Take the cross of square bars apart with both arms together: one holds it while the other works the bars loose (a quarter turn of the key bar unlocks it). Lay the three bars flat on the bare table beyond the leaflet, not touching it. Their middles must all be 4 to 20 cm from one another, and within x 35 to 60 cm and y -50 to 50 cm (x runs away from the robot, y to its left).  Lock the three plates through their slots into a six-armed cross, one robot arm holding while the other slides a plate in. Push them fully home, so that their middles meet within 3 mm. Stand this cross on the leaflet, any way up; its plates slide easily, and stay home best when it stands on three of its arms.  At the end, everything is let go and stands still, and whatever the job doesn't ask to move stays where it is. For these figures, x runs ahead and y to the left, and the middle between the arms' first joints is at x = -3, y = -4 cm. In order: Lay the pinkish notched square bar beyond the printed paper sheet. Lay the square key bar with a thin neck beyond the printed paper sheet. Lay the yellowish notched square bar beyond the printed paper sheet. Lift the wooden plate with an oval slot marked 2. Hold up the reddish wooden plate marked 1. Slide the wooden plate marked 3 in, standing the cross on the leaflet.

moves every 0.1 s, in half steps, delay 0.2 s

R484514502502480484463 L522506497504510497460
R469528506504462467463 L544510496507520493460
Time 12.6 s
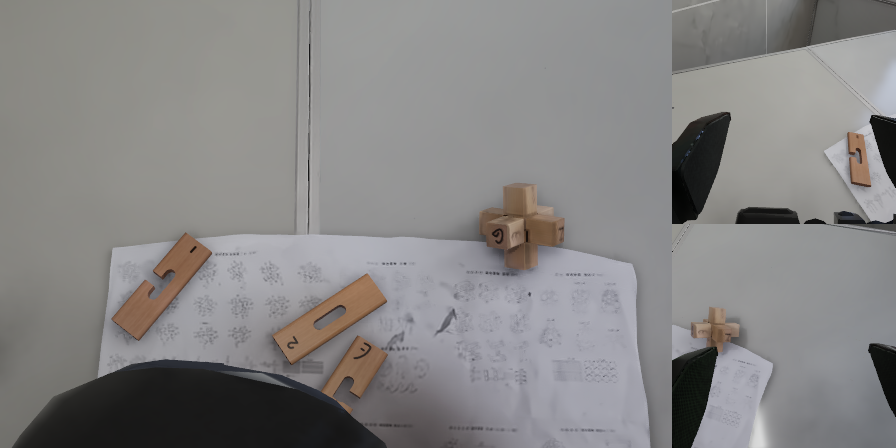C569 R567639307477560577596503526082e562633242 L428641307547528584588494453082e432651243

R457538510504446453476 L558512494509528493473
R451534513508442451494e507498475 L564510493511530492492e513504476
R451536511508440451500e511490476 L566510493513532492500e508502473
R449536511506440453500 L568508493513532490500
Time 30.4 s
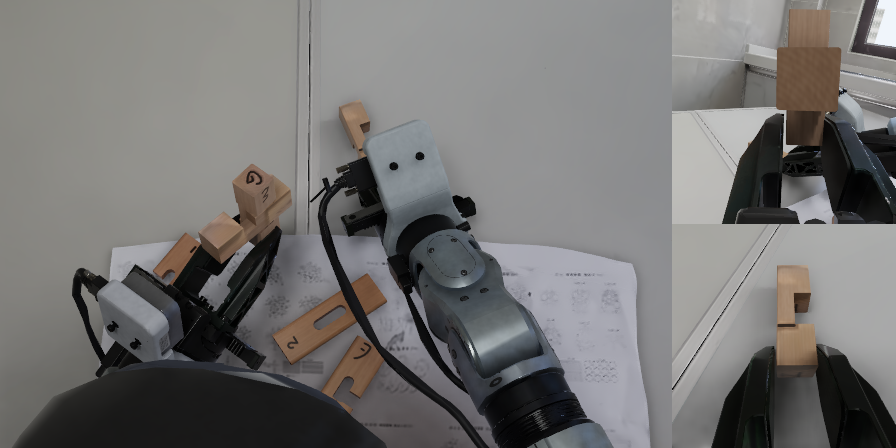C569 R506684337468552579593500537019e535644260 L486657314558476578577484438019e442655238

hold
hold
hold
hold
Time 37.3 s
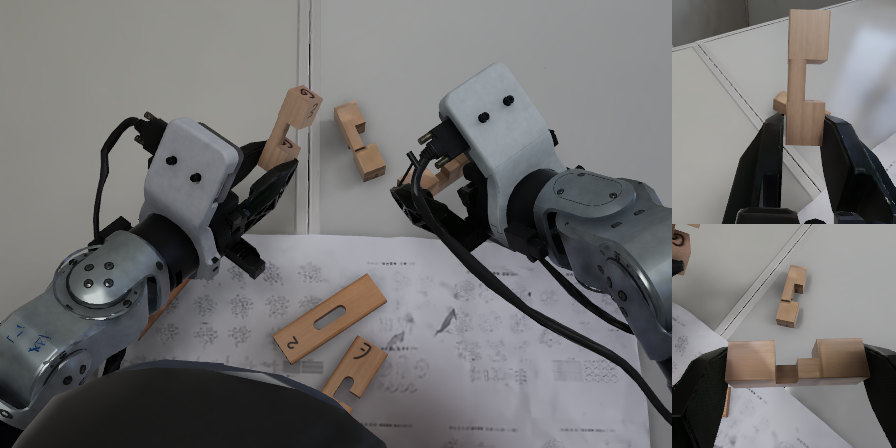C569 R516664327453568557582509557065e555628262 L488664330560537570577494437019e435649261

R539568549522540495490 L454538520446502550490
R528572529513522494490 L452538519446502550490
R518560512507508495490 L452544517446502550490
R508546503 L450550515446500550490
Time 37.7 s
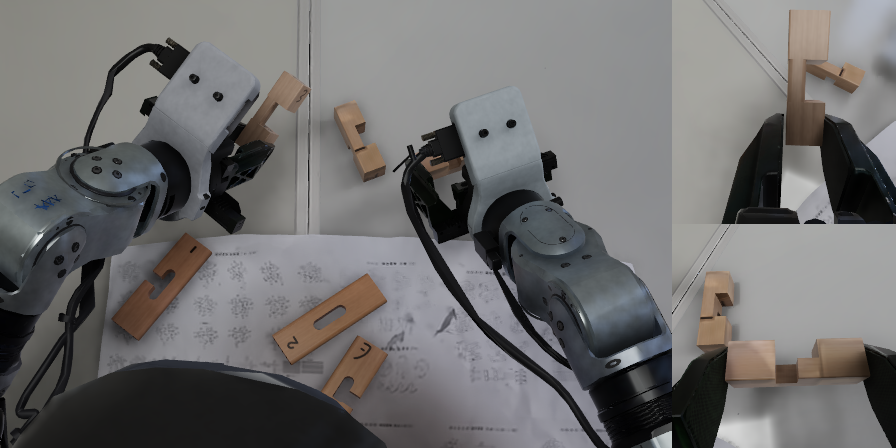C569 R522677336473559576595502533065e548637260 L483667335547570553576498435019e439640277

R504522499 L455566514461498540490
R500510498 L461582509473496528490
R500504498 L475566507490496513490
R500504498 L486536516501496506490
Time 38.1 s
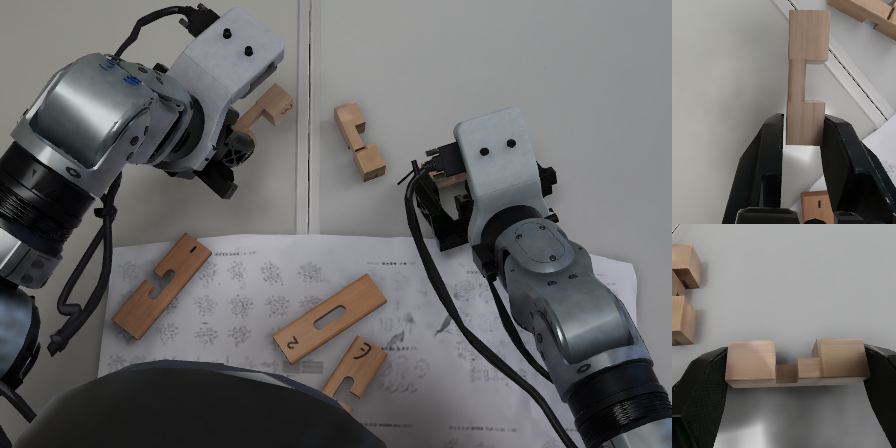C569 R524683338476558578595499530065e545640260 L478676336528592528573498432019e446628288

R498502498 L492508517506496501490
R496502499 L496498515
L494490515
L496488513
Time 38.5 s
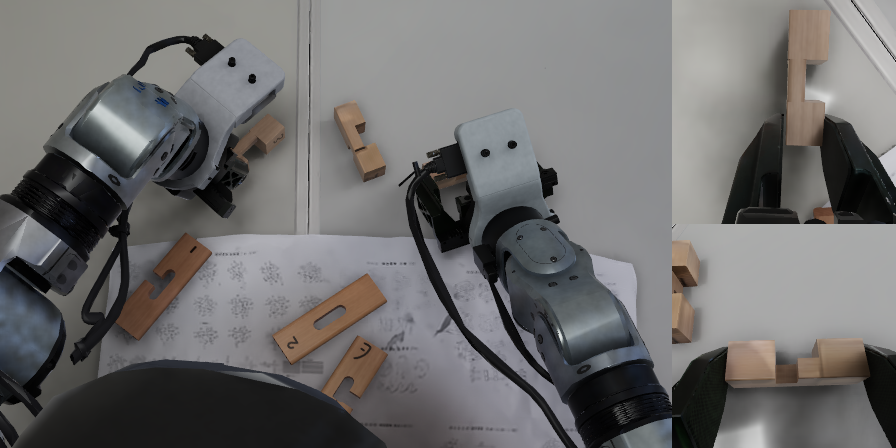C569 R524684338476558578595499530065e545640260 L477685335524594525574499432019e449629288

L496488513
L496488513
L497490510
L497492508
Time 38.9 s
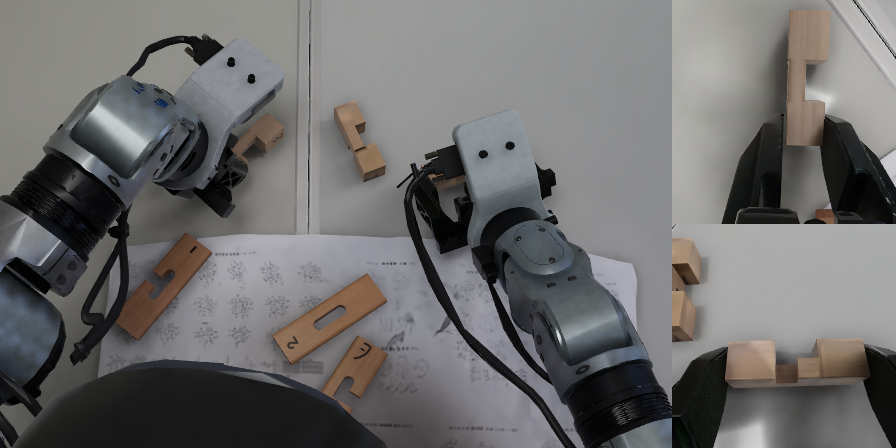C569 R524684337476558578595499530065e545640260 L476685336524594525574500433019e449629288

L499494506
L499496504
hold
hold
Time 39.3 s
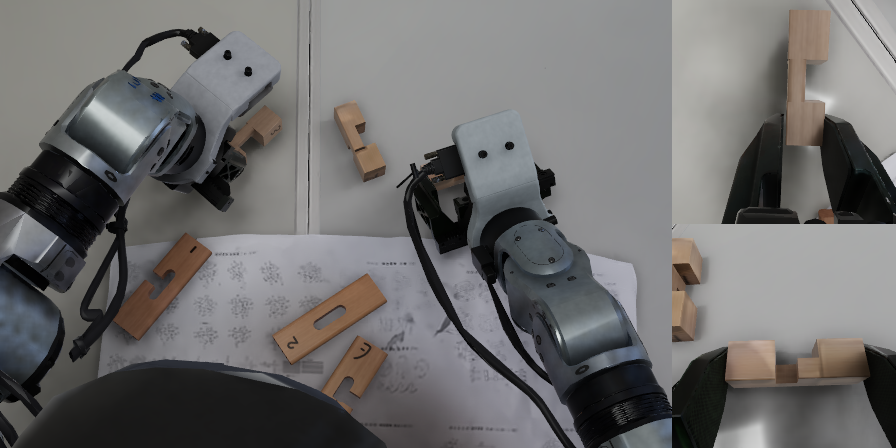C569 R523684337476558578595499530065e545640260 L476684337524593527575500433019e449629288

hold
hold
R502498500500500500514 L500500500500500500530
R502498498500500500512 L500500498500500500530
R506478471499494496510 L500498498500500500524
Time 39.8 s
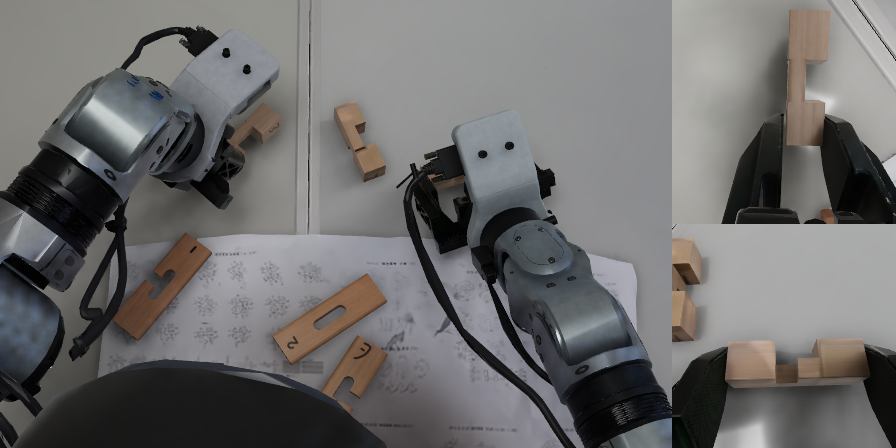C569 R523684337476558578595499530065e546640259 L476683337524593527575500434021e449629289

R513458444501488492500 L502498498500500498506
R504452439504466481500 L497486490
R479456452505448475500 L492470487
R473470463504438467500 L489458479
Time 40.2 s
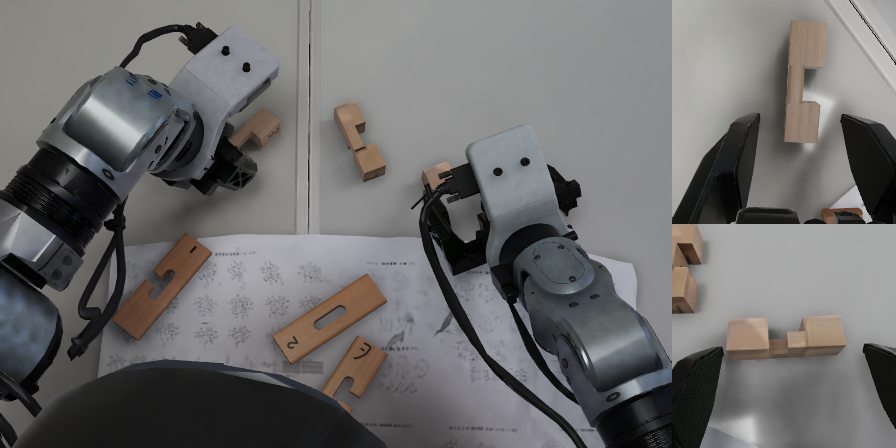C569 R527680332475559577593494535075e551638256 L476683337524593528575501434047e448628288

R475482467503436463500 L492458473499502496500
R478486471505436463500 L488466459505500491500
R480486472505436463500 L485472450512498486500
R480486472505436463500 L486474441518498481500
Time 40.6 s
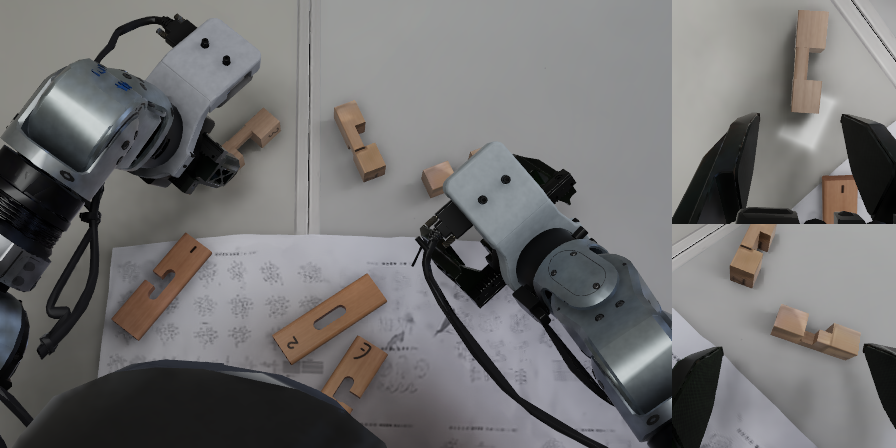C569 R523675326461564566572477565075e558632255 L472677335523593529575502434047e443629287

R482486472505436463500 L487470445523498479500
R482488470503436461500 L485470448525496478500
R482490470503438461500e500476516 L483472448527496478500e437526418
R480492468501440460500e495480521 L481474448527496478500e431510408
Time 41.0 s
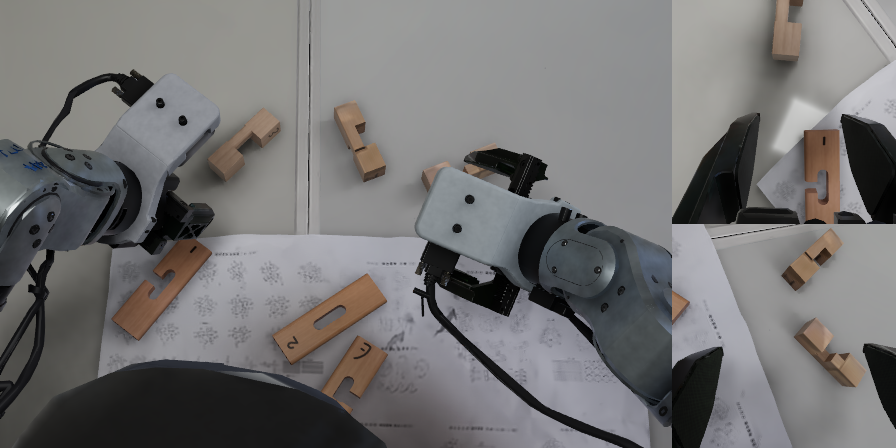C569 R519672321452572551535463586075e560625258 L468675324530588537577500436047e433637276

R480492470498440458500 L487474445527498476500
R474492469496442454500 L497472446527498474500
R471500466491446451500 L489472449527496476500
R462510459485454446500 L488482459526496480500
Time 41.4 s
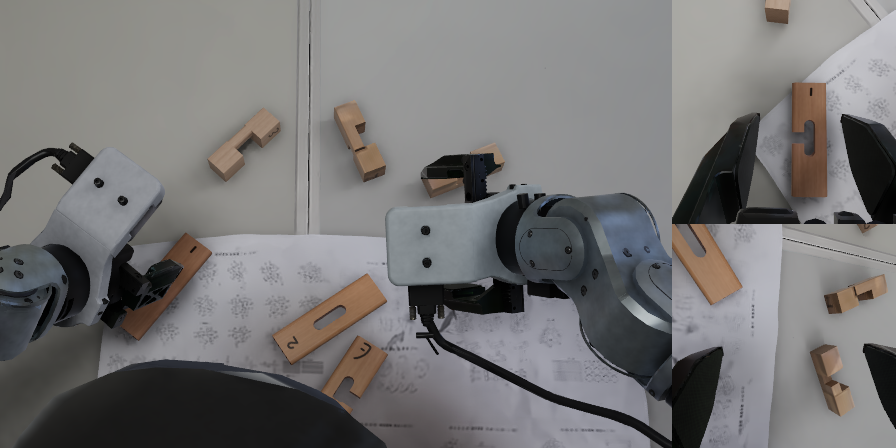C569 R514669316455583532491460591075e559620263 L463674313537579549579500439047e423640259

R460516457480464442500 L486492470526496484500
R454524456476474439500 L492506487519498491500
R454530456473482435500 L495518495514500496500
R466546474481492452500 L500530498
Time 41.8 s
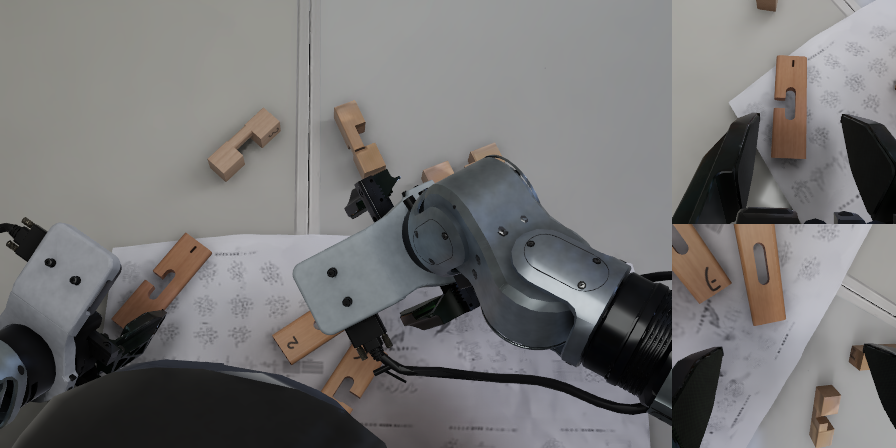C569 R505670309477596513453477585075e550617273 L461673305544568558581498441047e418640242

R483560494490502469500 L497542492
R501542506496508486500 L499530492
R503518508499506494500 L499518490
R509502509 L499510490
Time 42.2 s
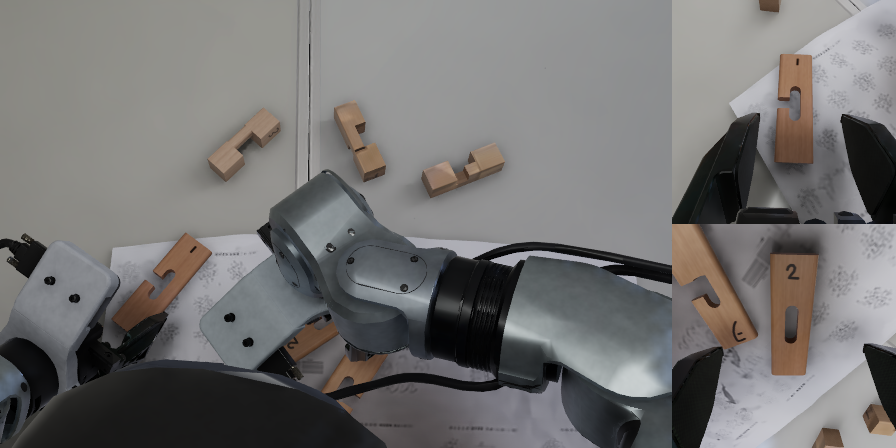C569 R497677303501600501442500581075e534618280 L461677306545564562581501441047e419640239

R505502505 L499508490
R503500506 L499508490
R503500506 L499506490
R501500504 L499506492
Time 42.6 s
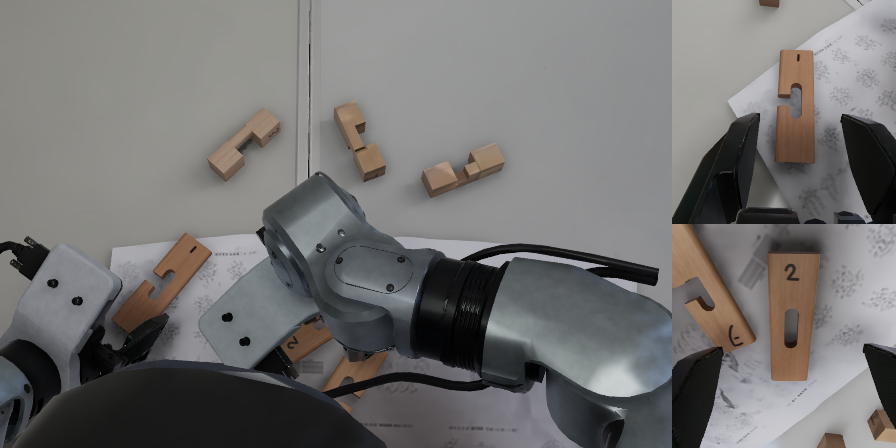C569 R497679304503600501443501582075e532618280 L461678306545565562581501441047e419640239

L499502494
hold
hold
hold
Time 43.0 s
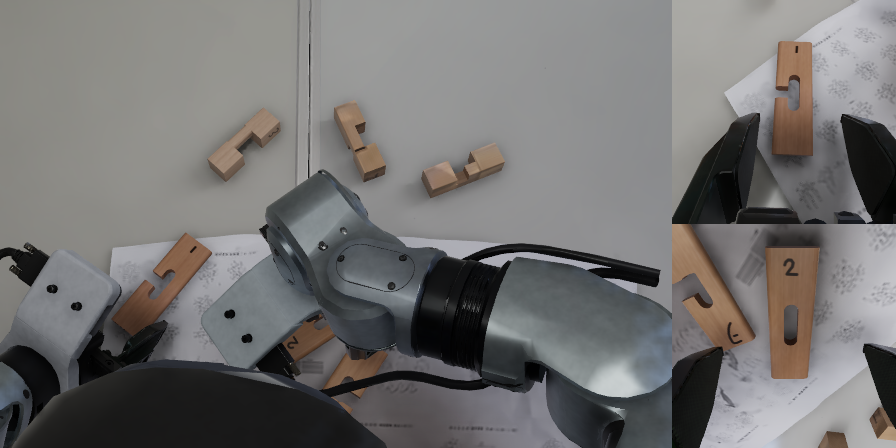C569 R498679304503600501444501583075e532619280 L461679304545565561581500441047e419640238

hold
R497510496502500502463 L496508503502502498492
R493520495504502501463 L492516503501504496492
R493526495504502501476 L490526503501502496495
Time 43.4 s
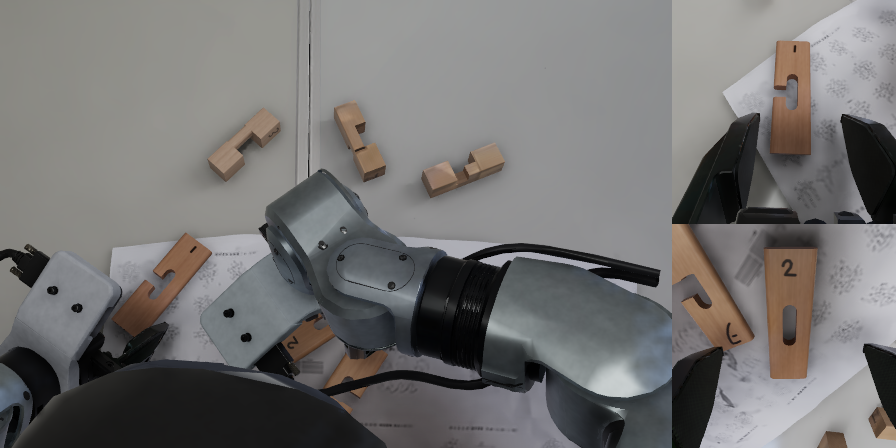C569 R497679304503600501444500583069e532619279 L461679304545565561580500441046e419640238

R495526495502500500494 L494528501
R502528498 L498528500
R502528500 L498526500
R502518500 L500518500
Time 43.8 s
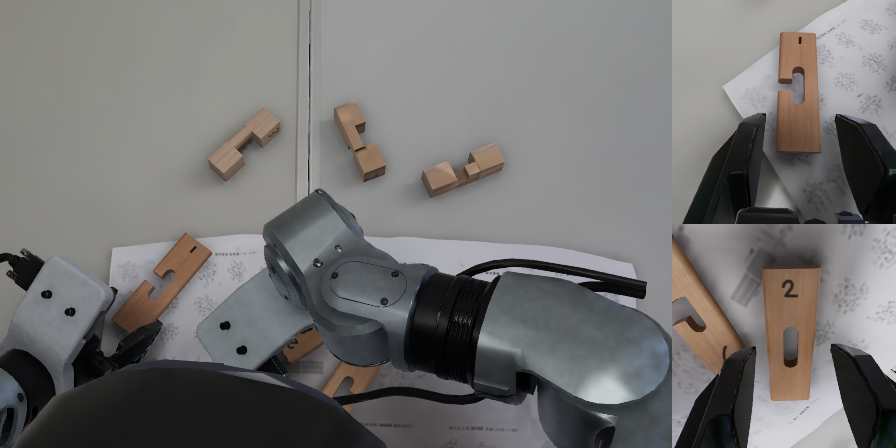C569 R496683303502600503445499584039e532621279 L460682305547563561580499440040e420640237

R502508500 L500510500
R502504500 L500504500
R502502500
hold
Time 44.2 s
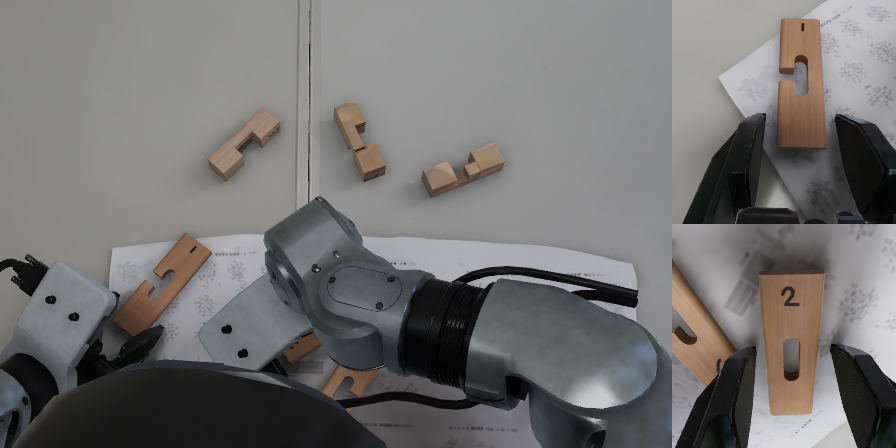C569 R496685304502600503445498584039e531623278 L460685305547564561580499440040e420641237

hold
hold
hold
hold
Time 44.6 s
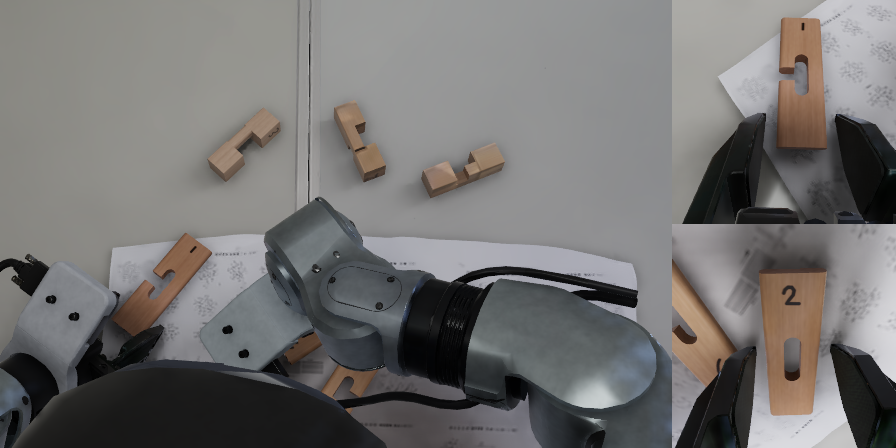C569 R497686304502600503445499584039e531623278 L460685305547564561580499440040e420641237

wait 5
R500500500500500500461 L500500500500500500460
R500500500500500500461 L500500500500500500460
R500500500500500500473 L500500500502500500473
R500500500500500500473 L500500500500500500474
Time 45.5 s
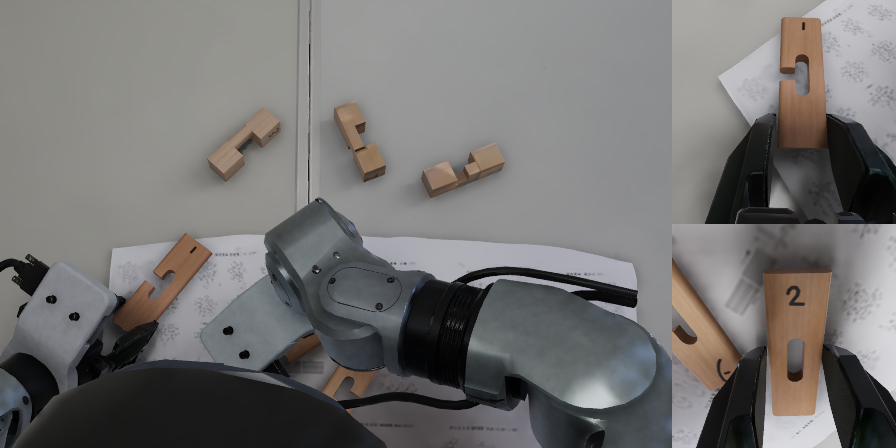C569 R497686303502600503445499584027e531623278 L460685305547564561580499440028e420641237

R500500500500500500473 L500500498500500500474
hold
hold
hold
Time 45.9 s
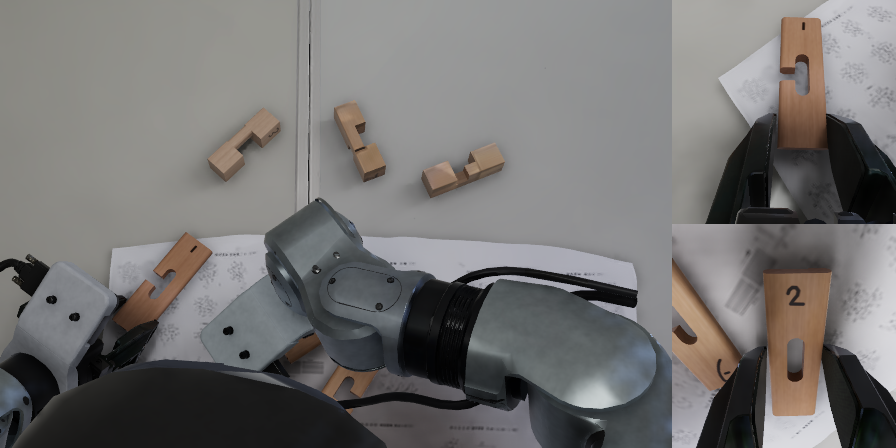C569 R497686303502600503445499584027e531623278 L460685305547563561580499440028e420641237

hold
hold
hold
hold
hold
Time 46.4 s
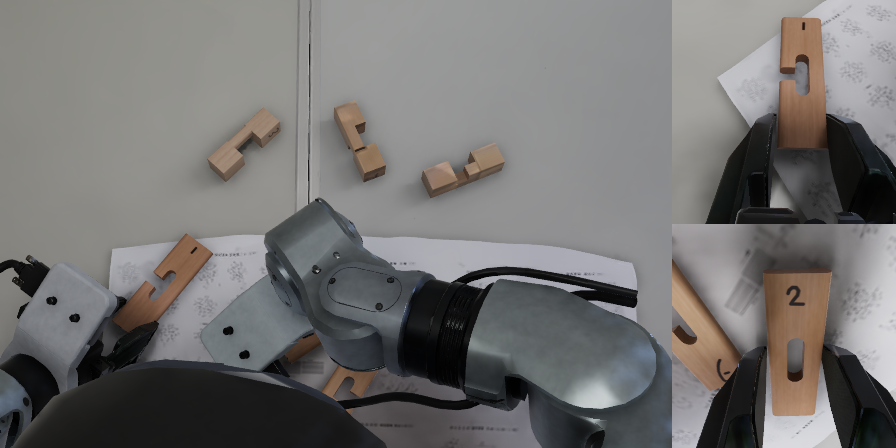C569 R497686303502600503445499584027e531623278 L460685305547563561580499439028e420641236

R506488501 L492472499508506503490
R513476504 L482444498519512508490
R515464506500496502490 L489438495538526511490
R511460507499494506490 L502444498550534513490
R507460509495488511490 L509456495559540518490
R503460510492482515490 L511464492561540522490
